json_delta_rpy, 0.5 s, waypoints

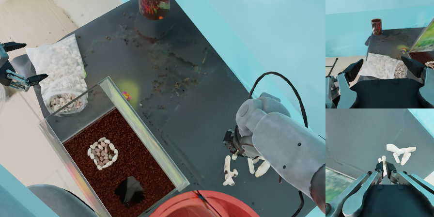R 442 -199 60, -1 -1 -100, 27 -96 0, 12. L 299 335 137, 79 -20 -58, -25 -97 0, 100. Camera 145 -198 1096, 25 20 -95, 63 -78 0

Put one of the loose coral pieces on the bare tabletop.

{"right": {"position": {"x": 28.8, "y": 200.9, "z": 0.4}, "rotation": {"roll": 0.2, "pitch": -0.2, "yaw": -27.2}, "grip": 0.00}}
